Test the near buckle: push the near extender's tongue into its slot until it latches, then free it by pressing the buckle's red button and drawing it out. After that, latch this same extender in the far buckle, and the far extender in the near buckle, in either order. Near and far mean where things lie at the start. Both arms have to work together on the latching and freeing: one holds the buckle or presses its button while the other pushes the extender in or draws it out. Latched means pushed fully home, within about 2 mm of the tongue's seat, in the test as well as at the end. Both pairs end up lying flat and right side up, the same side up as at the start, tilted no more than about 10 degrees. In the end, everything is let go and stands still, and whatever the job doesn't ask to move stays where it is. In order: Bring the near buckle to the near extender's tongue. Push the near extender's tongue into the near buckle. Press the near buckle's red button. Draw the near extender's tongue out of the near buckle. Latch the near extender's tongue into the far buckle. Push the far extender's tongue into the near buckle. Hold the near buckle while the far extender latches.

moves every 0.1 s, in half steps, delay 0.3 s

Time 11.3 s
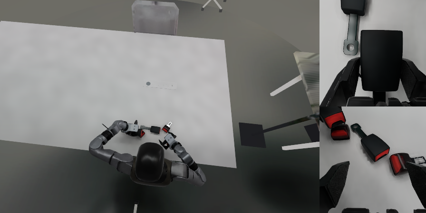C567 R508745297444553564575500566077e557726235 L461753306555583489484498401049e416696274

R447520506497494493495 L446498512504504499490
R438520512499494494495 L448502513504504499490
R420518518499492496500e445522561 L438508512504504501490
R446516510499494494500e467510544 L452504512
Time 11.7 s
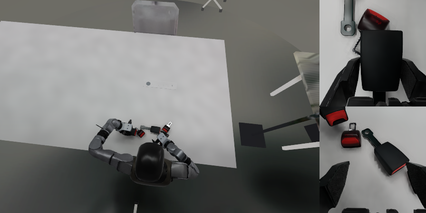C567 R496747299442554560572501569075e550732244 L451753307555582485478497403049e416696273

R447516508499494496500 L471514510
R439512506499492498500 L484522507
R436508512500492498500 L486526507
R450508511503494497500 L484522507
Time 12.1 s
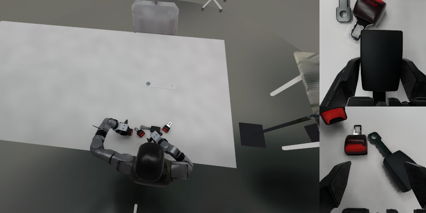C567 R487750301442556559571500570073e544735251 L444755308554583484475498403049e416699274

R461506509 L486518507504496501490
R465500510 L488514506
R469494511506496501500 L488512506
R473492510506496499500 L488508506
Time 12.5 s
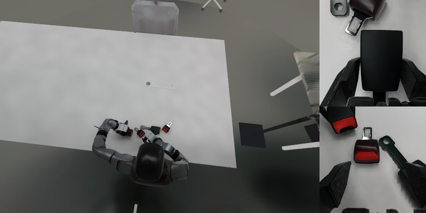C567 R478754302440559555568501573073e538736255 L444760308554582483473498404049e417702275

R475490511506496499500 L488506506
R475488509506496501500 L488506506
R480490508506498501500 L490506506
R478488507506498501500 L490506506
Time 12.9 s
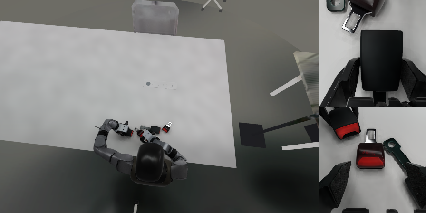C567 R473755303440559554568501574073e534736257 L443762308554582483473498404049e418704276

R477486509506496501500 L491506504
R482486508506496501500 L491506504
R486486507506496501500 L491504502
R488484506508498502500 L491504502
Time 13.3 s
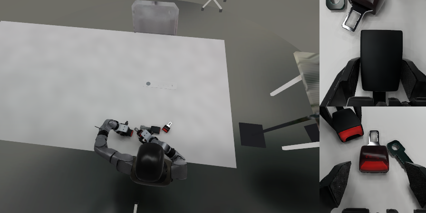C567 R471756303440560553568502574073e533736258 L443763308555582484472499404049e419705276

R488482506508498502500 L491504502
R488482506508498502500 L491504502500494502490
R488482506508498502500 L491504502
R491486502506498501500 L491504502
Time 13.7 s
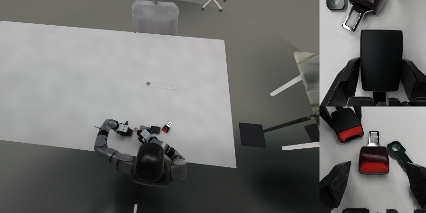C567 R471756304441560553568501574073e532736258 L443763308555582484472500404049e419705276

R496492501 L491504502
R498494501 L491504502
L491504502
L492504500500494502490
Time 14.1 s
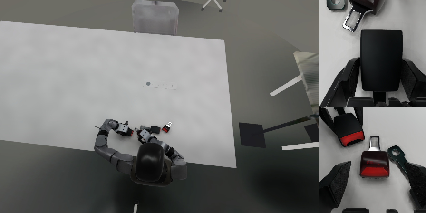C567 R470755304440558554567500574073e532736259 L443763308555582484472500404049e419705276

L492504500499494504490
L492504500
L491504502
L489504502
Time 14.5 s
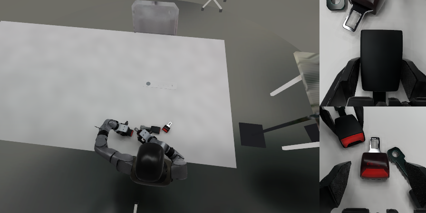C567 R470754304440558555567499574073e531736259 L443763308555582484472500404049e419705276

L491504502
R495508503 L496502499500498500490
R491514504 L500500500500502498490
R487530505500502500500
R485542505
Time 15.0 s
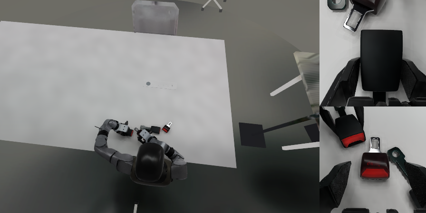C567 R469754304440558555567499574073e531736259 L443763308555582484473500404049e419705276

R489546504
R494546501
R497532497
R500524498
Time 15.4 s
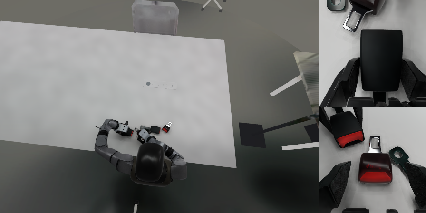C567 R468759306440558556568499574073e531736259 L443763308555582484472500404049e419706276

R501514496498500500460
R503510497498500500460
R503508497498500500460
R501506496498500500460
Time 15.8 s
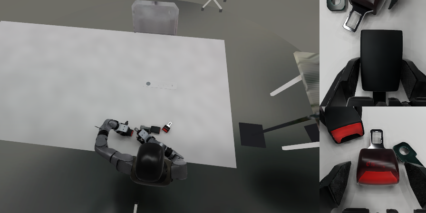C567 R467763306440557556568499574058e531737258 L443763308555582484472500404049e419706276

R501506496498500500460
R503506497499500498460
R503498497
R503488495
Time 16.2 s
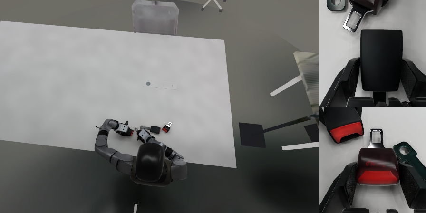C567 R467763306440557556568499574050e531737258 L443763308555582484472500404049e419706276

R507482489498488500490
R509478490500478502490
R508478485501466504490
R506482483501462506490
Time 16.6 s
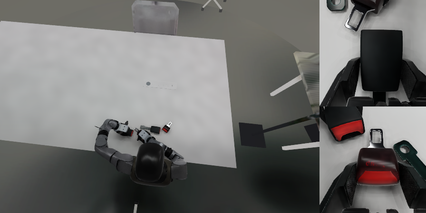C567 R467763305440559555567498574050e532736258 L443763308555582484472500404049e419706276

R506486481499460506490
R503486478499460506490
R499486485501472506490
R496494491501478506490
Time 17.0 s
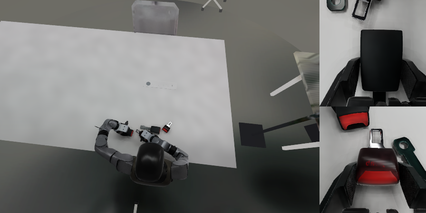C567 R471762303431560540549498587050e539733262 L443763308555582484472500404049e419706276

R493498494501478504490
R496500501501484502490
R495500505501492502490
R492500508
